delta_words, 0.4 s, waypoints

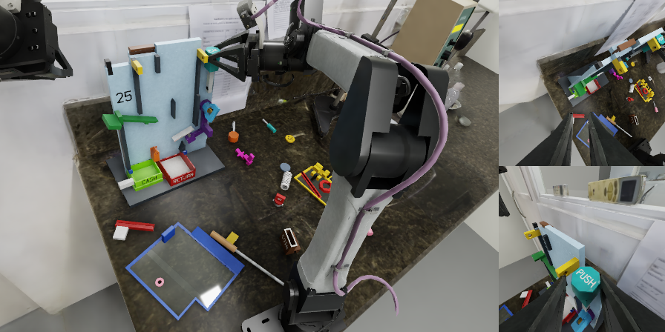R -8 288 544, -97 22 11, 12 3 99, 37. L -221 257 358, 20 78 60, 95 -30 8, 17. Camera 597, 15 74 66, 98 -20 0

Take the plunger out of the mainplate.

R left 2 down 2 tipaway 0 open 1 L close 1
